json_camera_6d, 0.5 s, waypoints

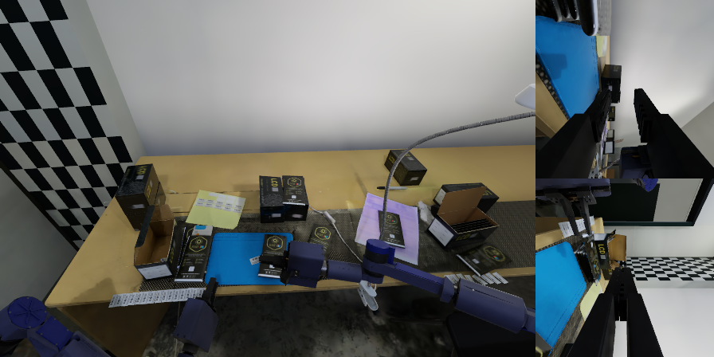R -10 220 627, -99 -10 11, 1 -77 -64, 0. L -157 306 670, 20 -70 69, -11 -71 -69, 21. Base. Camera 744, 1 -77 -64
{"right": {"position": [-0.010, 0.220, 0.627], "rotation": [-0.152, 0.631, -0.761, 0.008, -0.769, -0.640], "gripper": 0.000}, "left": {"position": [-0.157, 0.306, 0.670], "rotation": [-0.974, -0.062, 0.219, -0.110, -0.714, -0.691], "gripper": 0.021}, "base": [0.000, 0.000, 0.000]}

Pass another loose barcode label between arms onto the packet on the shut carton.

{"right": {"position": [-0.010, 0.219, 0.627], "rotation": [-0.152, 0.630, -0.761, 0.008, -0.770, -0.639], "gripper": 0.000}, "left": {"position": [-0.193, 0.365, 0.662], "rotation": [-0.999, 0.016, -0.033, 0.009, -0.769, -0.639], "gripper": 0.022}, "base": [0.000, 0.000, 0.000]}
